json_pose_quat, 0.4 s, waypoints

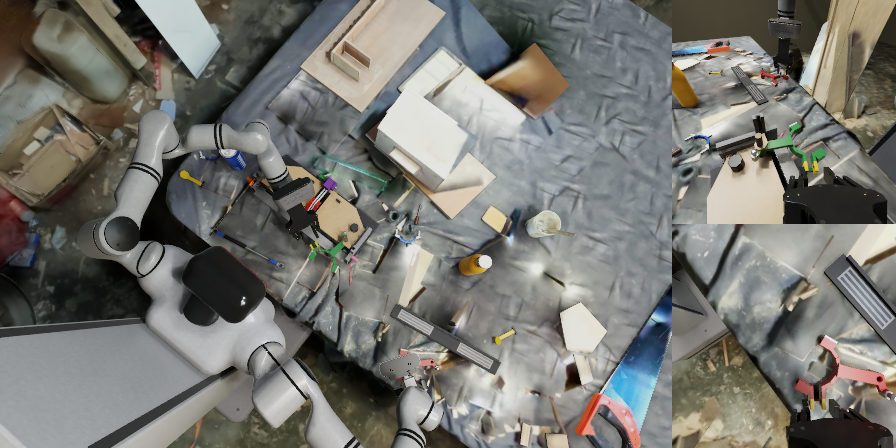R 130 -501 29, 3 -7 -100, 84 -53 7, 33. L 274 -33 120, -27 -66 -70, -93 38 0, 30. Camera 179 -200 1321, 14 11 -98, 63 -78 0
{"right": {"position": [0.130, -0.501, 0.029], "rotation": [0.040, 0.875, 0.482, -0.004], "gripper": 0.033}, "left": {"position": [0.274, -0.033, 0.120], "rotation": [0.319, 0.514, -0.767, 0.215], "gripper": 0.030}}

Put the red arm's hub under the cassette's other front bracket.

{"right": {"position": [0.131, -0.502, 0.016], "rotation": [0.040, 0.875, 0.483, -0.004], "gripper": 0.034}, "left": {"rotation": [0.318, 0.514, -0.767, 0.216]}}
